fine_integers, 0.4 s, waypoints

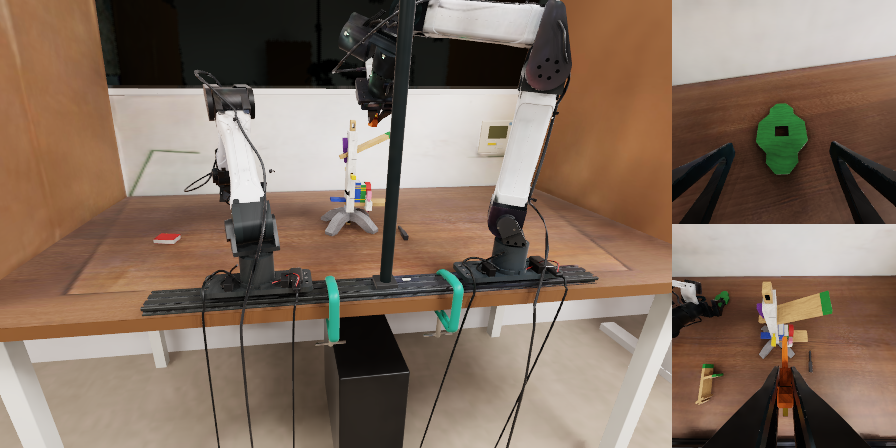R 247 -15 314, 70 1 -72, 1 -100 0, 13. L 556 325 46, 85 -18 -50, -21 -98 0, 99. Camera -597 174 378, 93 -11 -36, -12 -99 0
24695,-1496,31423,-29066,-189,-11761,1310,55550,32453,4588,26183,-2797,15191,9907

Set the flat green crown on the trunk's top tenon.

24729,-1523,31414,-29032,-199,-11842,28,55653,32310,3799,26413,-2502,15068,9959
